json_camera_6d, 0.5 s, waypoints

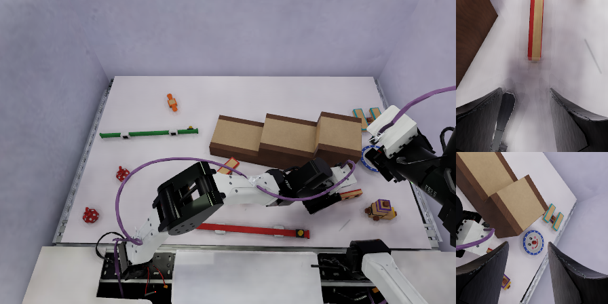R 323 -15 571, -25 -52 82, 67 -70 -24, 45. L 284 136 835, 77 14 63, 26 83 -50, 55. Camera 836, -2 -51 -86
{"right": {"position": [0.323, -0.015, 0.571], "rotation": [-0.698, -0.485, -0.527, 0.669, -0.703, -0.239], "gripper": 0.045}, "left": {"position": [0.284, 0.136, 0.835], "rotation": [0.591, -0.540, -0.600, 0.256, 0.830, -0.495], "gripper": 0.055}}

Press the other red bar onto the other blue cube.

{"right": {"position": [0.323, -0.017, 0.568], "rotation": [-0.697, -0.477, -0.535, 0.671, -0.698, -0.252], "gripper": 0.046}, "left": {"position": [0.294, 0.141, 0.837], "rotation": [0.589, -0.529, -0.611, 0.230, 0.835, -0.500], "gripper": 0.055}}
